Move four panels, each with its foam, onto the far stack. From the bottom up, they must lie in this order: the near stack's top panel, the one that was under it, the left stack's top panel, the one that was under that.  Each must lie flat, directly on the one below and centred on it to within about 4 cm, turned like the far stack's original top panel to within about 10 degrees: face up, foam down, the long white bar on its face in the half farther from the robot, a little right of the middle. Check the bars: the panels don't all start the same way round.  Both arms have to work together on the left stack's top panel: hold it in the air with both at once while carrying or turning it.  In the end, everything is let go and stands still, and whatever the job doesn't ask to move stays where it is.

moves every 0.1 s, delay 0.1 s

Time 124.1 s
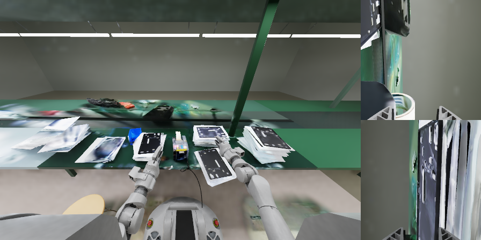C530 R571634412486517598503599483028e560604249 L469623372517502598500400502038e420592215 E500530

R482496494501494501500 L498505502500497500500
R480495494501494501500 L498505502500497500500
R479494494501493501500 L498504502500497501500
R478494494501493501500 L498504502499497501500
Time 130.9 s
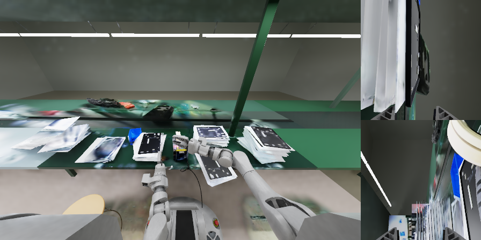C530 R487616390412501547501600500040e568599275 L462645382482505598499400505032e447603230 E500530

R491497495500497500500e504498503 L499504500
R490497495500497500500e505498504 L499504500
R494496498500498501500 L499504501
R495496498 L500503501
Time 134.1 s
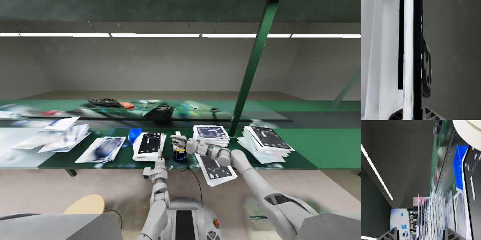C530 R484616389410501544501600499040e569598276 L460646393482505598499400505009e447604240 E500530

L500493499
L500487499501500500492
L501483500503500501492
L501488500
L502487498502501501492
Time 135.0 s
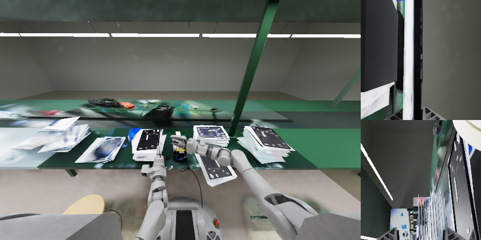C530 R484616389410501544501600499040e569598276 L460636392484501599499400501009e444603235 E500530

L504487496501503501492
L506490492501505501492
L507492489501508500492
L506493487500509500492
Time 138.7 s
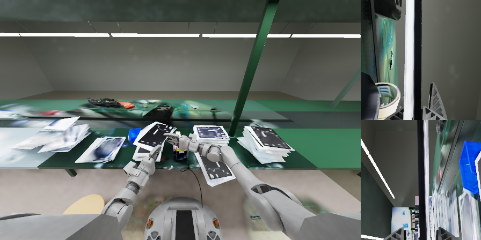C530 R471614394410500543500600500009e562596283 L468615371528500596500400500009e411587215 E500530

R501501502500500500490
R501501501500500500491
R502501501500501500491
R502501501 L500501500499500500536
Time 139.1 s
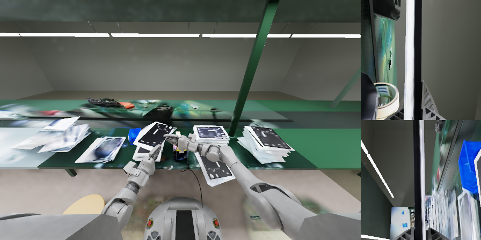C530 R471614394410500543501600500009e562595283 L468615372528500596500400499009e411586215 E500530

R502501501 L500501500499500500536
R507500503500502500491 L498501494500500500529
R512500505500504500491 L496500489500500500505
R515501505500506500491 L496499487
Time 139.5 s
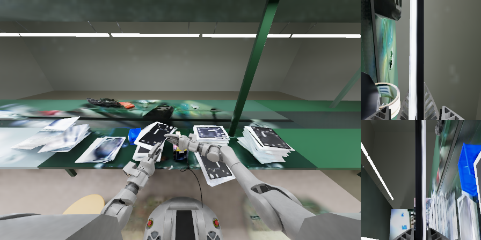C530 R473614396411500545501600501009e562596282 L467616370528500596501400500044e411586214 E500530

R512501503500505500491 L498499489
R512501503500504500491 L499500491
R514500504500505501491 L498499492
R516500505499506501491 L498499492
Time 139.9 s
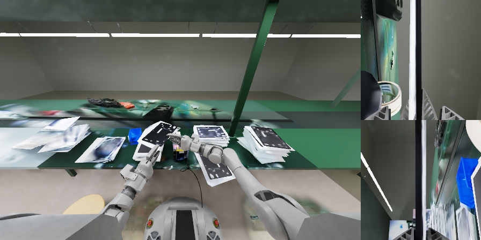C530 R478614398414500551501600501009e563598278 L466616366528500596501400500044e410583211 E500530

R515501504499505500491 L499499492
R514500504500505500491 L499499492
R515500504500506500491 L498498492
R515501504500506501491 L498499492
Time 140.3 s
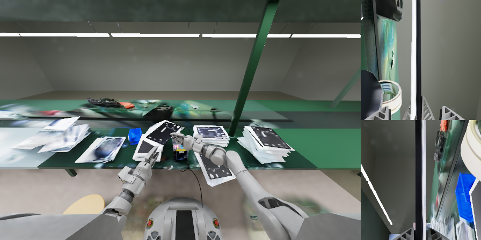C530 R484615400418501558502600501009e563600273 L465615363528500596501400500044e409582208 E500530

R511500502500504501491 L499499493
R511500503499504501491 L500499496
R513500504499505500491 L500499498
R514499504500505501491
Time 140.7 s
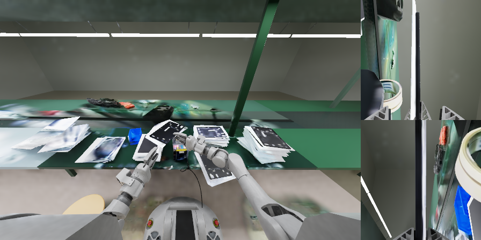C530 R489615401422501562502600500009e563601270 L464615361528500596501400500044e409580207 E500530

R514499504500505501491 L500499499
R515499505500506501491 L500499499
R515500504500506500491 L500499498
R514501504500505500491 L500499498
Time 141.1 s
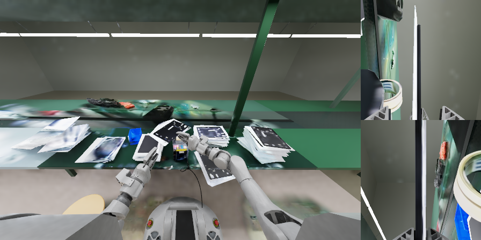C530 R495614403427500568501600501009e563602266 L464615361528500596500400500044e409580207 E500530

R511501503499504500491
R512501503499505500491
R513500503500505501491 L500499499
R515500504500505501491 L499499499
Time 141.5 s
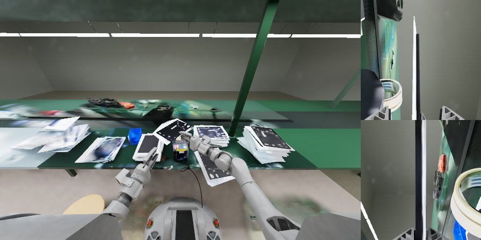C530 R500615405431501573501600500009e562602263 L464615361528500596500400500044e409580206 E500530

R515500505500505500491 L499499498
R515500505500506500491e492501492
R514501504500506500491e491501492
R513501503500505500491 L500500499
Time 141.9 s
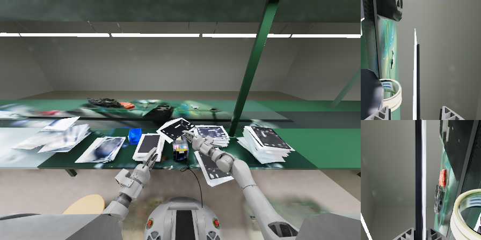C530 R506614407437500578501600501009e561603261 L464615360528500596500400500044e409579206 E500530

R510502502499504500491
R512502503499505500491 L500500499
R513501504500505500491 L499500498
R515501505500505500491
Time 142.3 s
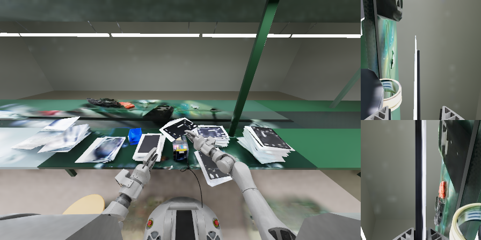C530 R511614409442500581501600500009e559603258 L464615360528500596500400500044e409579206 E500530

R515501504500505500491
R515501504500506500491 L500500499
R515501504500506500491
R515501504500505500491 L500500498
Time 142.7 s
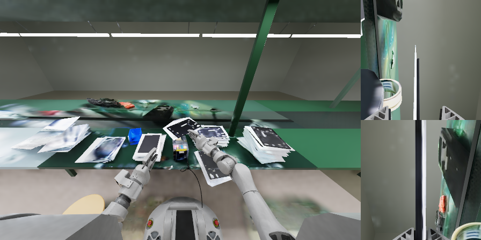C530 R517614411448500585501600501009e558603256 L464615359528500596500400500044e409579205 E500530

R512501503500504500491
R513501503500505500491
R514501504500505500491 L499500499
R515501504499505500491
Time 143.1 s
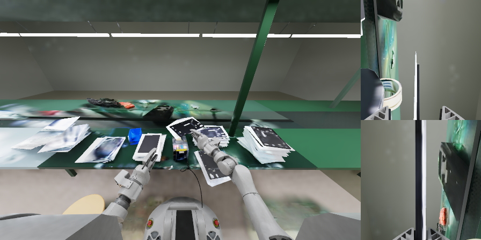C530 R522614413453500588501600501009e557603255 L464615359528500596500400500044e409579205 E500530

R515500504500506500491 L500500498
R515500504500506500491
R515501504500505500491
R516501505500505500491 L499500499
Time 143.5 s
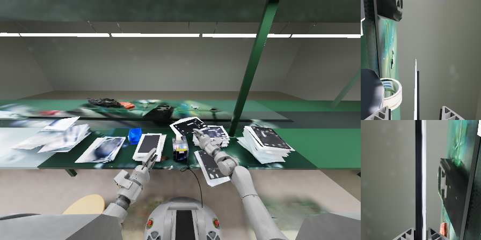C530 R527614415460500592501600500009e555603254 L464615359528500596500400500044e408578205 E500530

R513501503500505500491
R512501503500505500491 L499500498
R513501504499505500491
R516501504499505500491
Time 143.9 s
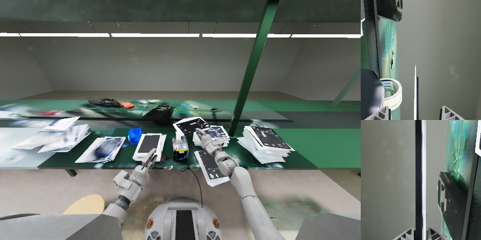C530 R533615417466500594501600500009e553603253 L464615358528500596500400500044e408578205 E500530

R516501504500505500491 L500500499
R515502504500506500491e490498500 L500500498
R515502504500506500491e489498500
R514501504499505500491 L499500499
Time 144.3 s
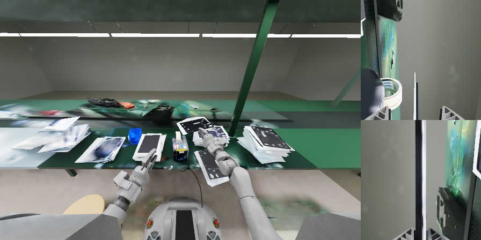C530 R539615419473501596501600500009e551603253 L464615358528500596500400500044e408578204 E500530

R511501503500504500491
R512502503500504500491 L500500499
R513503504499505500491 L500500498
R515504505499506500491
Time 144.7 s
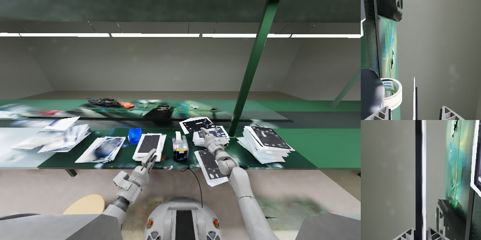C530 R543616420479502598501600499009e549602254 L463615357528500596500400500044e408578204 E500530

R515503505499505500491 L499500499
R515503505499505500491 L499500499
R516503505499506499491 L499500498
R515503505499506499491
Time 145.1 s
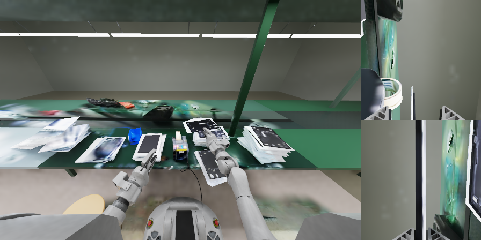C530 R549617422486503599501600497009e548602254 L463615357528500596500400500044e408577204 E500530

R510502504499504500491e503501501
R510503504498503500491e505501501
R512505504498504500491 L500499499
R514505505499505500491 L500499498
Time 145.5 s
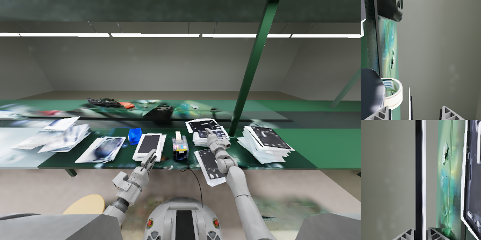C530 R554619423491505599501600495009e547602255 L463615357528500596500400500044e408577204 E500530

R514506505498505500491 L499500498
R514505505498505500491
R514505505498505500491
R514506505498505500491e503500504 L500501499
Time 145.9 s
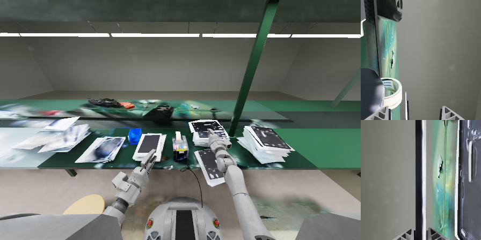C530 R559622425498508600501600492009e546601256 L463615356528500596500400500044e408577203 E500530

R512504504499504500491e505501503 L500500499
R510505504499503499491 L499500498
R511507504499504500491 L499500498
R510507504499504500491
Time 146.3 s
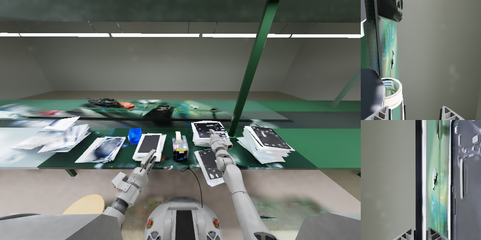C530 R564625427503510599500600490009e547601258 L463615356528500596500400500044e408577203 E500530

R509506504499504500491 L500500499
R509505504499503500491 L500500499
R509505503499503500491e504500503 L500500499
R508505503e505501503 L500500499
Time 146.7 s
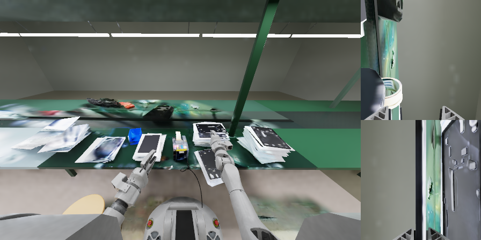C530 R567628428508512599499599488009e546601260 L463615355528500596500400500044e408576203 E500530

R506504502499502499491 L500500499
R504503502 L500499499
R502505501 L499499499
R500505501 L500500499
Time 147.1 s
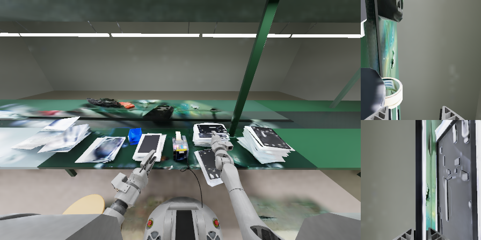C530 R569630428510513599500599487009e547601260 L463615355528500596500400500044e408576202 E500530

R501504500 L500500499
R501503500
R502504500 L500500498
R502504501e506501501
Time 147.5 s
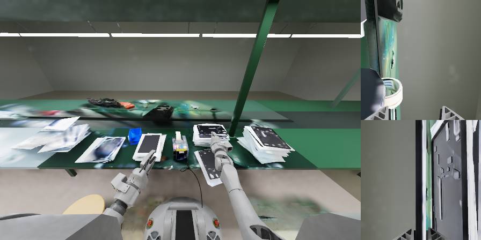C530 R568632428509513599500599487009e547601261 L463615355528500596500400500044e408576202 E500530

R502504501e506501501
R501503501
R501503501
R500503501 L499500499
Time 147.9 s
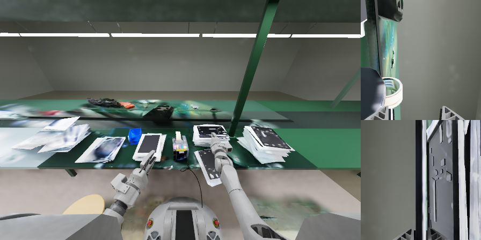C530 R569634428510513599500599487009e548601261 L463615355528500596500400500044e408576202 E500530

R501503500
R501503500
R501504501
R501503501
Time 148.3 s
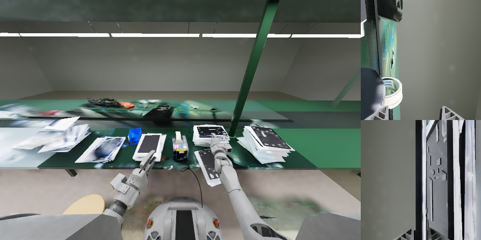C530 R569635428510512599500599488009e548601262 L462615354528500596500400500044e408576202 E500530

R501502500
R502502499
R502502499
R502502499
R501502499
R501501500
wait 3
R501497500498501501514
R501493500497501502514
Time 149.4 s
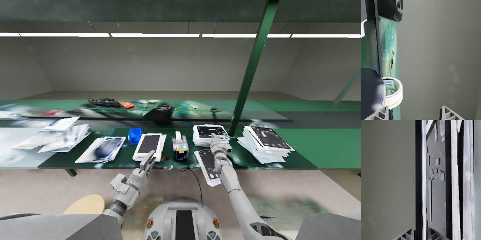C530 R569636429510514599500599486009e548601262 L462615354528500596500400500044e408576202 E500530

R500491500497501501520
R498492501497500500510
R497495495499500500505
R495496490
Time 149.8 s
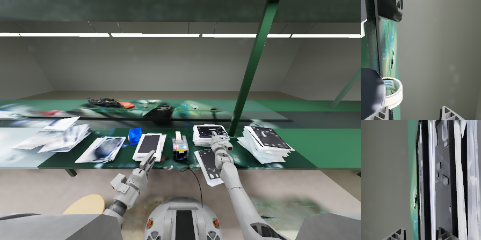C530 R570633428511518598498598482028e548601260 L462615354528500596500400500044e408576202 E500530

R495500481500498500500
R496499476500496499500
R502495477500490499500
R510490480500486500500
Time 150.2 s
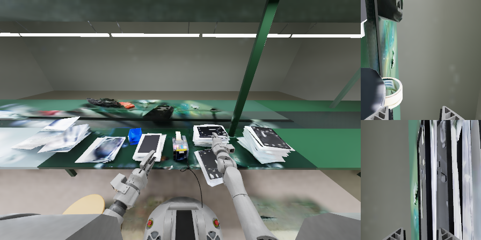C530 R570633421505518598498598482028e552603253 L462615354528500596500400500044e408576202 E500530

R513480480500486499500
R509474479500488498500
R506464476500493498500
R505458474500496499500
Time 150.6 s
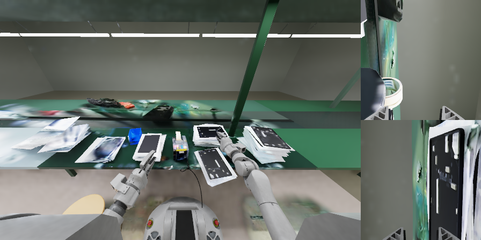C530 R576622413491518598502598482028e564604247 L462615354528500596500400500044e408576202 E500530

R500473483
R498492493
R496501498
R497500499
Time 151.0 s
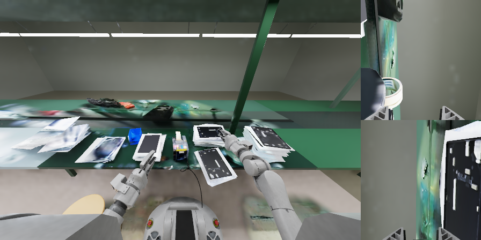C530 R577616409490518598502598482028e566604242 L462615354528500596500400500044e408576202 E500530

R497500499
R497499499
R497499499
R498500500
hold
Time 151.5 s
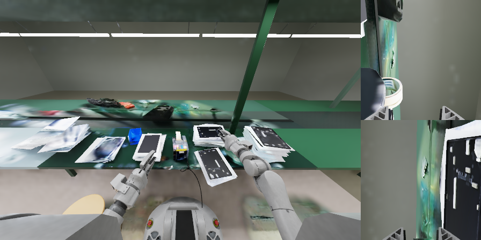C530 R577616409490518598502598482028e566604242 L462615354528500596500400500044e408576202 E500530

hold
hold
hold
hold
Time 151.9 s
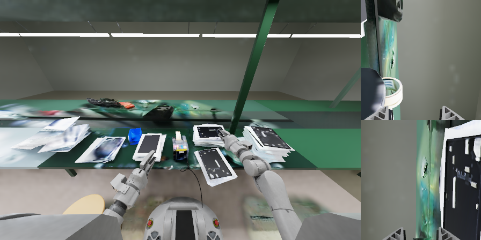C530 R576616409489518598502598482028e566604242 L462615354528500596500400500044e408576202 E500530

hold
hold
hold
hold
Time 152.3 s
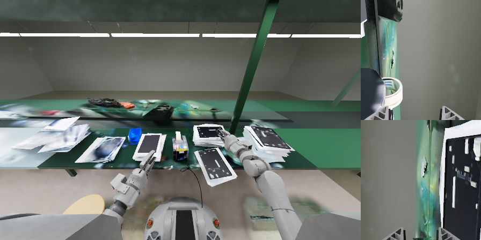C530 R576616409489518598502598482028e566604242 L462615354528500596500400500044e408576202 E500530

hold
hold
hold
hold
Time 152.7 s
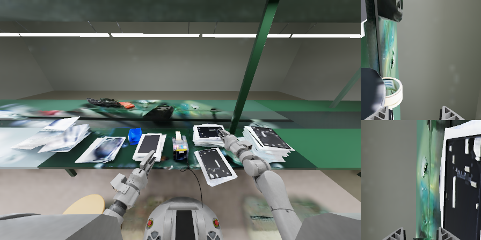C530 R576616409489518598502598482028e566604242 L462615354528500596500400500044e408576202 E500530

done
